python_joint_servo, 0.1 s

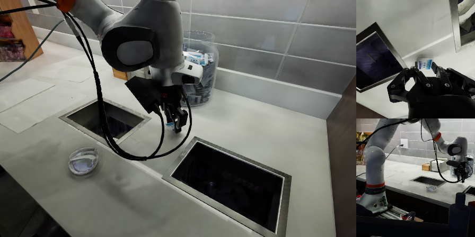R joints -25 29 -4 -106 5 143 -10, 587 -322 37, 11 -4 -99, 41 91 1, 48. Camera 233 -577 399, 66 44 -61, 57 -82 2
arm.servo_j([-0.442, 0.509, -0.069, -1.859, 0.095, 2.488, -0.167])
arm.gripper.move(0.048)

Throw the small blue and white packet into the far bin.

arm.servo_j([-0.563, 0.513, -0.091, -1.814, 0.125, 2.466, -0.327])
arm.gripper.move(0.038)
